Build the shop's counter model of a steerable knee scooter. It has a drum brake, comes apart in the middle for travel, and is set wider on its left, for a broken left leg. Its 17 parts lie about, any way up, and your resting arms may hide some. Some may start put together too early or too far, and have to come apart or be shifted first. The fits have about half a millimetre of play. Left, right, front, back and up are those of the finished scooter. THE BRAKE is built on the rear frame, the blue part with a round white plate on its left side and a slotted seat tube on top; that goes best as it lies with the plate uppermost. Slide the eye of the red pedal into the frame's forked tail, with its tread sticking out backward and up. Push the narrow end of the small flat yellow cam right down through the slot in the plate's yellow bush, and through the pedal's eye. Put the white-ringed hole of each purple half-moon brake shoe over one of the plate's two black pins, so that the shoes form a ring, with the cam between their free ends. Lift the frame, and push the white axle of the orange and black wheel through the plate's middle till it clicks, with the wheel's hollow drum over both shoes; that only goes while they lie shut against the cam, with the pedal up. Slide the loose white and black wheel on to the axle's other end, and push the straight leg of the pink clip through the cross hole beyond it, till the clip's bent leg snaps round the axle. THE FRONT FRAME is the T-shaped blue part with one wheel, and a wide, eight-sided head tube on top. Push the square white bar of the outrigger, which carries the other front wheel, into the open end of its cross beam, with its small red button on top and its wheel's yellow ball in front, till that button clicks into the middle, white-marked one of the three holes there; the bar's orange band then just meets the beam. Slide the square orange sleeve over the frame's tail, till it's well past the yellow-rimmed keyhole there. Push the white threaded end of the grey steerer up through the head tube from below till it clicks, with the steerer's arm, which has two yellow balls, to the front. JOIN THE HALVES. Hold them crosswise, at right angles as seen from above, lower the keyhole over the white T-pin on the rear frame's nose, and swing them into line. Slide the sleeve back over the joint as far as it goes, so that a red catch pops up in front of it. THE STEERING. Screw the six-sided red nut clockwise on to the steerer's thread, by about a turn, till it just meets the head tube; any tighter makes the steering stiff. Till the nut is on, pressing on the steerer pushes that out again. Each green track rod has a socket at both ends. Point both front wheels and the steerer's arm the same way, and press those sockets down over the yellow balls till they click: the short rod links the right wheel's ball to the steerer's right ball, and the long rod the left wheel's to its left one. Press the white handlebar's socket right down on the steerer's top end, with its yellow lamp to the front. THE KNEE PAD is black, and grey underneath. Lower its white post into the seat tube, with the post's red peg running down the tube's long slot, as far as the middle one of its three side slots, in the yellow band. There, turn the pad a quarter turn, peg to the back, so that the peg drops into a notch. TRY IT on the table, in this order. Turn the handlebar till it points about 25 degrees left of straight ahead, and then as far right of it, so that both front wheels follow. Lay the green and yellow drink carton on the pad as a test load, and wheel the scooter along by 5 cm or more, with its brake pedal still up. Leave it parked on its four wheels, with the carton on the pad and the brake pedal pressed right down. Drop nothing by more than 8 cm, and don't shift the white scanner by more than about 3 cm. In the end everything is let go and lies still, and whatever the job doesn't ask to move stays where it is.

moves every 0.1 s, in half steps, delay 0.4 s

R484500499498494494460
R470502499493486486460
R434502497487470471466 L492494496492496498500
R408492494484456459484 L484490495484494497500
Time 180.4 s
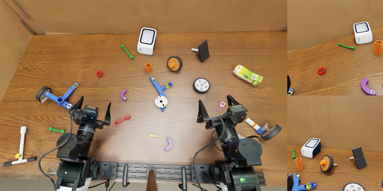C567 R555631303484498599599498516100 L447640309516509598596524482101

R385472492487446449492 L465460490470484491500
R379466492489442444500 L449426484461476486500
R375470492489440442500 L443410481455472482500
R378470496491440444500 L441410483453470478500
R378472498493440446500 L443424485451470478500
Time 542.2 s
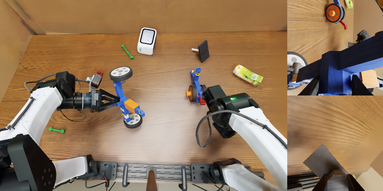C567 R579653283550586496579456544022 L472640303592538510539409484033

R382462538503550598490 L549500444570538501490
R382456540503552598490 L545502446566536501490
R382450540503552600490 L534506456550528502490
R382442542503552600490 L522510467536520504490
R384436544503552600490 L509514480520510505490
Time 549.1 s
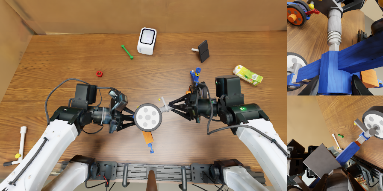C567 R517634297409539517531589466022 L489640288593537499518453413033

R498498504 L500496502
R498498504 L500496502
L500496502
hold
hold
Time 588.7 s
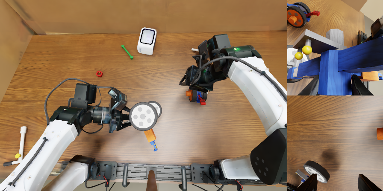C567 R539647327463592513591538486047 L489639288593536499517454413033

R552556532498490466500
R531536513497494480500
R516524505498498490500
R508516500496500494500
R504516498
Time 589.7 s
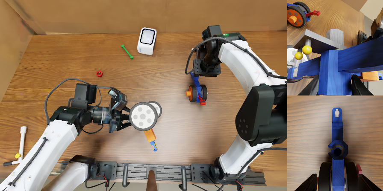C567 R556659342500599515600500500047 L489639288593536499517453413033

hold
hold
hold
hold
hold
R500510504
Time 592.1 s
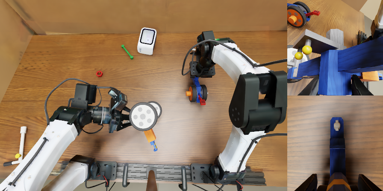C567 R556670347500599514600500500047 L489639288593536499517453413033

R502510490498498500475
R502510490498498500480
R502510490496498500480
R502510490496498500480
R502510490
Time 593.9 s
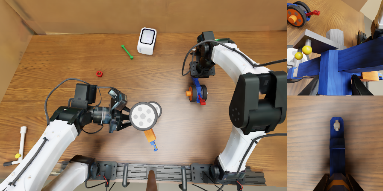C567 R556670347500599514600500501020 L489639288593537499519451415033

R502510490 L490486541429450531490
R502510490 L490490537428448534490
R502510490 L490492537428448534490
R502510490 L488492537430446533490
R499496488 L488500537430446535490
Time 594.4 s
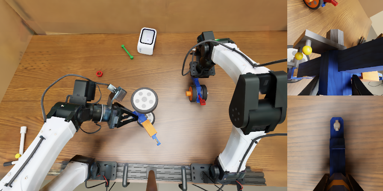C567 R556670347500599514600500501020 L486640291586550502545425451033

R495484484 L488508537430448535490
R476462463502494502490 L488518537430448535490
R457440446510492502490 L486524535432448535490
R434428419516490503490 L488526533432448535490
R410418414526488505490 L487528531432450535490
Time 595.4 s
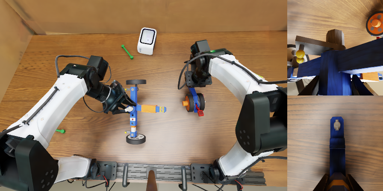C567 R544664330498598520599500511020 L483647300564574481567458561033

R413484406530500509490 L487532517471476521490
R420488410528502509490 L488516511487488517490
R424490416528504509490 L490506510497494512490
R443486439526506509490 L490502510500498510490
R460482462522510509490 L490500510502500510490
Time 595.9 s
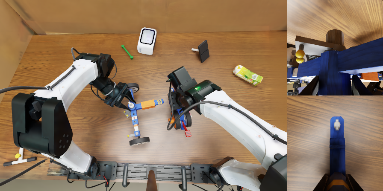C567 R524660308492593535597499524020 L482654303559573466553497585033

R483476487518512509490 L490500510502500510490
R492472500514512509490 L490500510502500510490
R496472506512510509490 L492502506502500508490
R496472506510506510490 L494502500
R494474504508504508490
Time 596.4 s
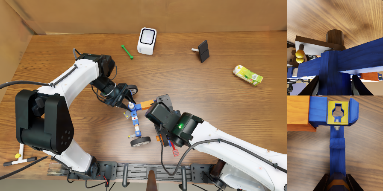C567 R512663294490589544596497528020 L482655303558574466551500586033

R492474504508504508490
R492480502506502506490
R494484504504502506490
R496488504
R496492502
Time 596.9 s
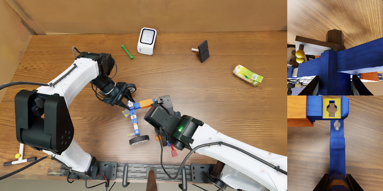C567 R513661294490588547597498524020 L481655304556576467550501586033

R498496502
R496496502
R496498502
R496496502
R498498502
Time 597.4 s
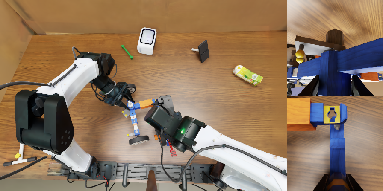C567 R512660295489587549597500523020 L481655304555576467550501586033

R498498502
R498498502
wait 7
L506498500500502496490
L510496498500504496490
L518494495502506492490
L524494495501508488490
L522502493502508490490
L516508495502506492490
L506516500500504496490
L500522498498502500490
L498524498496500502490
L496526498
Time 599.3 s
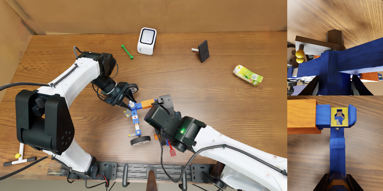C567 R512660295489587549597500523020 L483654304558574466552499585033

L492528496494498504490
L492528494492498504490
L492526490492498504490
L492524490492498504490
L492524490494498504490
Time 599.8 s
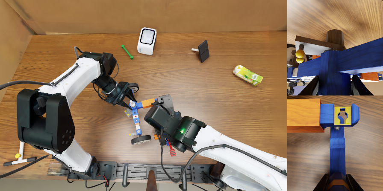C567 R512660295489587549597500523020 L483655305558574467552497585033

L492522490494498504490
L491522488492498504490
L492518492494500504490
L494512496
L496506498
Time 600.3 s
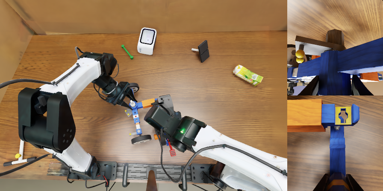C567 R512660295489587549597500523020 L483656305558574467552498585033

hold
hold
hold
hold
L504496500
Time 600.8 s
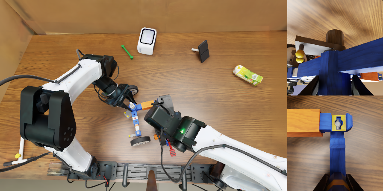C567 R512660295488587549597500523020 L482658304557575465552501586033

L506492498502502498490
L512482497506504496490
L516472495510506492490
L514474497510506494490
L512476499510504494490
L508482500510502496490
L504486502508502498490
L502488500508500498490
L500492502506500500490
L498496502506498502490
L500494502
L498494500
L498492500
L498492500
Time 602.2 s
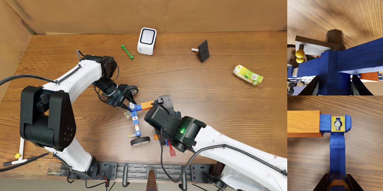C567 R512660295488587549597500523020 L482659304556575465552501586033

L498490500
L500490500
L500490500
L500490500
L500490500
L500490500
L502492500
L502496500
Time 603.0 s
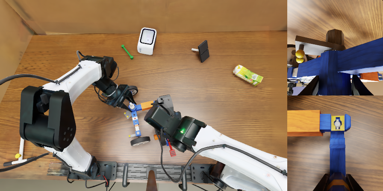C567 R512660295488587548597500524020 L482660304556575466551500586033

hold
hold
hold
hold
L502502500
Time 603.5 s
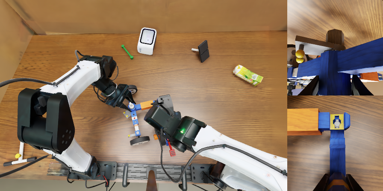C567 R512660295488587548597500524020 L481659304556576468551499586033

L502504500
L502506500
L500508500
L502508500
L502508500
L500508500
L500508500
L500506500
L500506500
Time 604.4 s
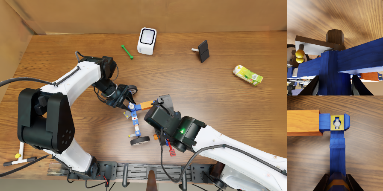C567 R512660295488587548597500524020 L482660304556576468551499586033

L500506500
L500506500
L502504500
L502504500
L500504500
L500504500
L500504500
L500504500
L500504500
L500504500
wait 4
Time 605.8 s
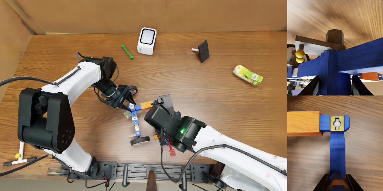C567 R512660295488587549597500524020 L482660304556576468551499586033

L500502500
L500506500
L500508500
L500510498498500500490
L500508498
L500504496
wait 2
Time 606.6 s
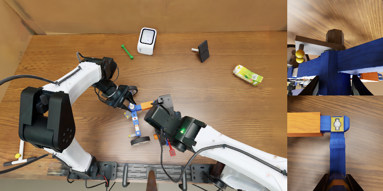C567 R512660295488587549597500523020 L482661304556576468551499586033

hold
hold
hold
R502500500500494500490
R504500502500488500490
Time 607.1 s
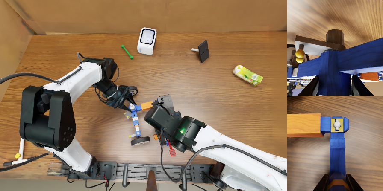C567 R512660295489587549597500523020 L482662304556576467551499586033

R508500502500480500490
R512500501500474502490
R516502501500466502490
R516504503500462500490
R516506503500458500490 L496502500
R516506505502456500490 L496502500
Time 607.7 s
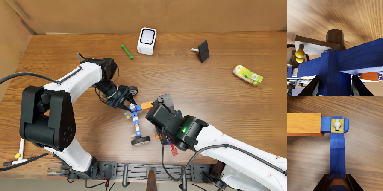C567 R513659295486587547596499530020 L482662304557575467551499586033

R516506507502452500490 L496502500
R516506507502448498490 L496502500
R516506509502446500490 L496502500
R517506511502444500490 L496502500
R515506513504444500490
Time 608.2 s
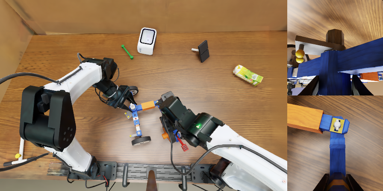C567 R517659297475587542586501550020 L482662304558575468551498586033

R513506515504442500490
R511506517502442500490
R509504522500442502490
R509502522502442502490
R507500524502442502490
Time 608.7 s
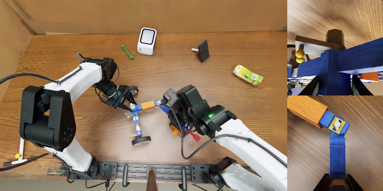C567 R522659300463587533567500574020 L482662304558575468551498586033

R505500524502442502490
R503500526504444504490
R503502526504446504490
R501502524504446506490 L502498500
R499500524502450506490
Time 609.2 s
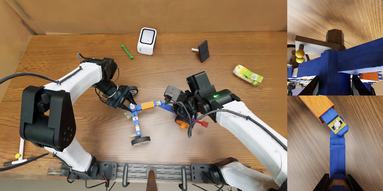C567 R524659305455588517538502592020 L482662304557576468551498586033

R499502524502452508490
R497502522502456508490
R495502520502458508490
R495502514502470508490
R495502512502474508490
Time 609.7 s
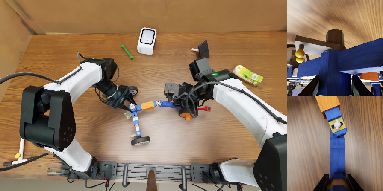C567 R525659310453588502508502600020 L482662304557576467551499586033

R495502512500474508490
R495502512498474508490
R495502512498476508490
R494502508498484508490
R494502506498492508490
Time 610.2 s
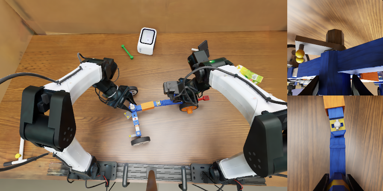C567 R525659314454588493487500599020 L482662304557576467551499586033

R496502502496498508490
R496502500494500508490
R496502500494500508490
R496502500494502508490
R496502500496502508490
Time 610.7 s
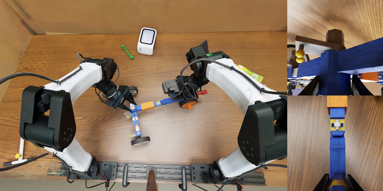C567 R525659315455588490476499597020 L482662304557576467551499586033

R496500498496502506490
R496500496
R496500498
R496500498
R496498498
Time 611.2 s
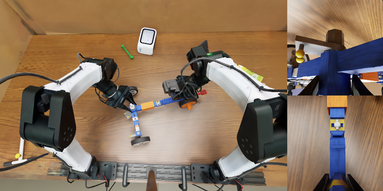C567 R525659316453587488476500597020 L482662304556576467551499586033

R496498498
R496498498
R496498498
R496498498
R496498498
R496498498
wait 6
R498502500 L500502500
R498504500 L500504502
R498508498 L500508502498500500490
R500512498 L502512502
R500516498 L502514502
R500518498 L502518502
R500520496 L500518500
R502520494 L502520498494500500490
R502520492 L502518496492500500490
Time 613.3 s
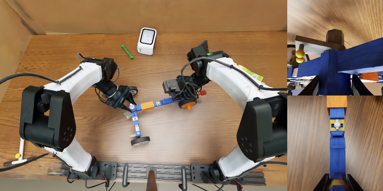C567 R525660316452587488476500597020 L482662304556576468551499586033

R504518492 L502518496492500498490
R504516492 L504516496494500498490
R504516492 L504516498494500498490
R504516492 L504516496492500498490
R506514492 L504516496492500496490
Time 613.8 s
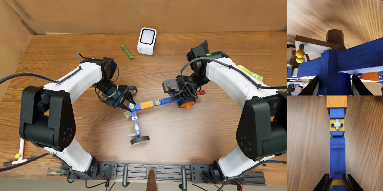C567 R524661316451586489476499597020 L481663305555577469551498586033

R506510494 L506512498494500496490
R504504496 L504508498
R502502496 L502504498
hold
hold
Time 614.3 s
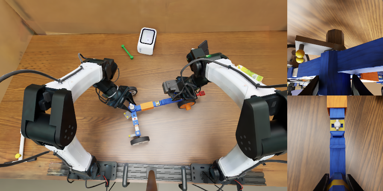C567 R525662316451586488477500597020 L481664304556576467551501586033

hold
hold
hold
R502500500500498498527 L502500500500498500527
R502500500500498500527 L502500498500498500527
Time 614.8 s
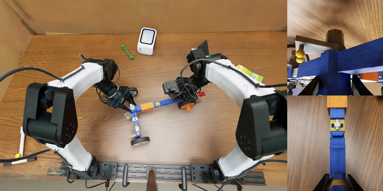C567 R525663316451586488477501597020 L481665304556576466551501586033

R502500502500500498521 L500500498498498500519
R504502502 L498500494
R506502502 L498500496
R508504504
R506484510506500496500 L500492502502502500500
R505466516512500497500 L500486508504504500500
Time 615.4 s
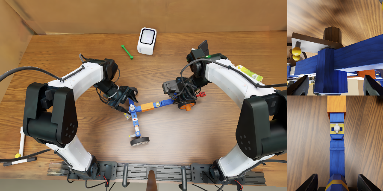C567 R524662315449585487477501597046 L482665305557575467551500586059

R501462518512500499500 L500486510504504500500
R505456520514500499500 L495478516506504498500
R511458515510500500500 L491474520508502498500
R517464513508500500500 L487472523508504498500
R519468515508500500500 L481472523508502500500
R519472515506500500500 L481474525510502500500
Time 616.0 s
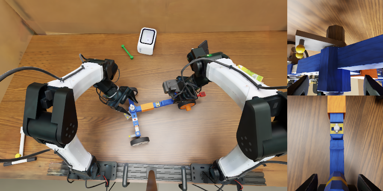C567 R524659316450586488476500597046 L482664304556575465551502586059

R517474515506498498500 L483478521508502500500
R515478515506498500500 L485480521508504500500
R517486513506500498500 L483482521508502502500
R518492509502500498500 L481484519508502502500
R516494509 L481488517506502502500
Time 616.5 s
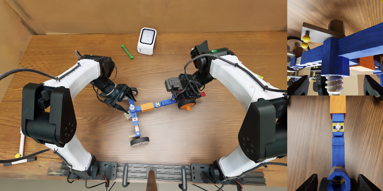C567 R527656316450586487476501597046 L479660305557574465550503586059

R513494511 L485490517506504502500
R509496512 L489492517508504502500
R507496512 L491496514508504504500
R507496512 L491498512506504504500
R507496512 L491496512506504504500
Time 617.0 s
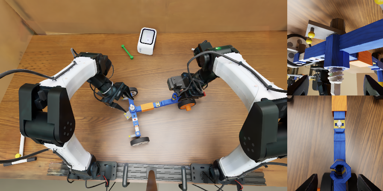C567 R529654316450586487476501597046 L478658306558574465549503587059

R506498508 L491496512506504504500
R504502504 L492498510506502502500
L494500506
hold
hold
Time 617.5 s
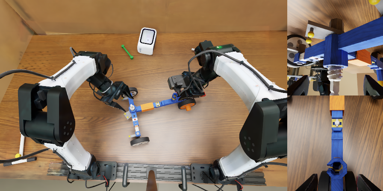C567 R529654317451586488476500597046 L477657307557575466550501586059

hold
hold
hold
hold
hold
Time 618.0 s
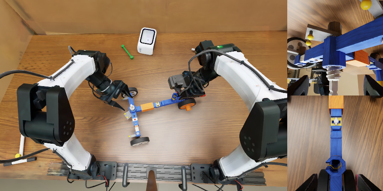C567 R529654317451586488476500597046 L476657308556576466551500586059

hold
R508486502498500500496 L492488506500500500485
R516472503 L483474511500500500485
R526462505502514500500 L471456519506508500493
R532460502504526502500 L465448524512516497500
R531478486502550502500 L479460517528538497500
R525492473500570502500 L496478508540554494500
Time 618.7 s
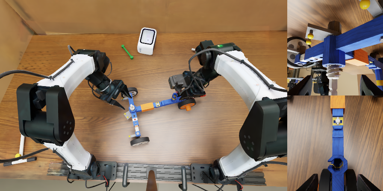C567 R531652317451586486477502597043 L475655309556575466550501586044

R518512457494586504500 L510490496546570494500
R516524451488594507500 L519492487550578494500
R518530451482600507500 L525490485552582491500
R522534453482602507500 L525486487556582491500
R524538455482604507500 L523480489562584489500
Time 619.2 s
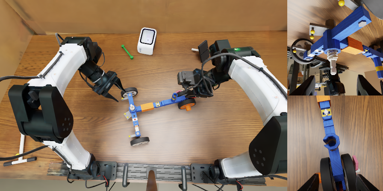C567 R537650317449586507506496600043 L471648313552579467566487574044

R524540453482604507500 L523476489562584489500
R524542455484604507500 L521478483560584491500
R526542457486606507500 L521486479556584493500
R528548465488600507500 L519488475554584493500
R529552475492594504500 L519488477554584493500
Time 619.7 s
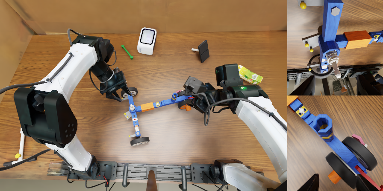C567 R541655309459585533561499579043 L476647312540587471591466525044

R523552489494572504500 L519488477554584493500
R520546495496552502500 L521488477554584493500
R516532497496532500500 L521488477554584495500
R510524492496518498500 L521488477554584495500
R506518490498510498500 L521488477554584495500
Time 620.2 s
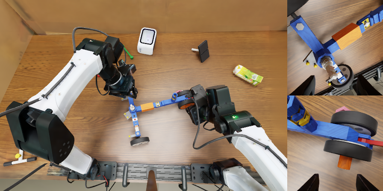C567 R543663304477586546593505537043 L480646311534593485586462465044

R504514490500506500500 L521490477554584495500
R502514490 L525504477548578496500
R502514490 L527518479544572498500
R502508492 L533552482530552499500
R500502496 L537578484518536501500
